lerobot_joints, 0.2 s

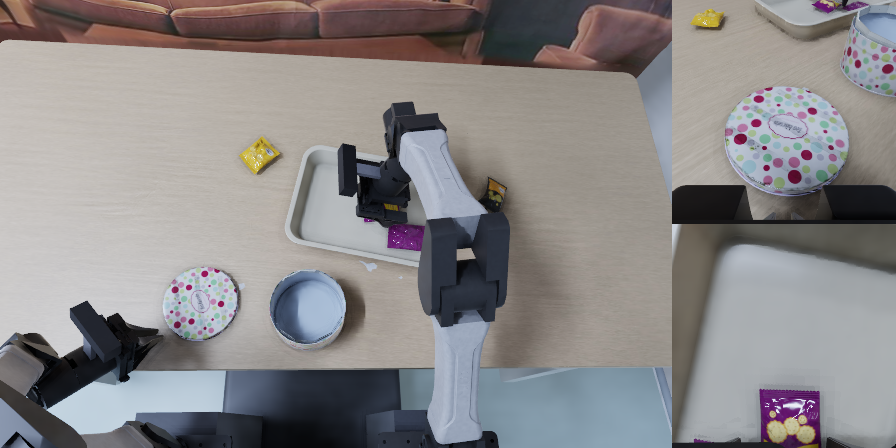R joints 6 134 113 -68 -20 -84, 446 -159 28, -3 33 -94, 100 1 -3, 70. L joints 53 89 32 -48 59 107, 195 273 17, 60 -63 -49, -72 -70 1, 12. Camera 51 -35 838, 41 -2 -91, -1 -100 2
{"right_j1.pos": 6.3, "right_j2.pos": 133.9, "right_j3.pos": 112.6, "right_j4.pos": -68.3, "right_j5.pos": -19.6, "right_j6.pos": -84.4, "right_grip.pos": 94, "left_j1.pos": 53.0, "left_j2.pos": 89.4, "left_j3.pos": 32.0, "left_j4.pos": -48.2, "left_j5.pos": 59.2, "left_j6.pos": 107.1, "left_grip.pos": 16}

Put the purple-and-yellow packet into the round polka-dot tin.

{"right_j1.pos": 7.0, "right_j2.pos": 135.7, "right_j3.pos": 111.6, "right_j4.pos": -66.2, "right_j5.pos": -19.7, "right_j6.pos": -85.2, "right_grip.pos": 94, "left_j1.pos": 53.0, "left_j2.pos": 89.4, "left_j3.pos": 32.0, "left_j4.pos": -48.2, "left_j5.pos": 59.2, "left_j6.pos": 107.1, "left_grip.pos": 16}
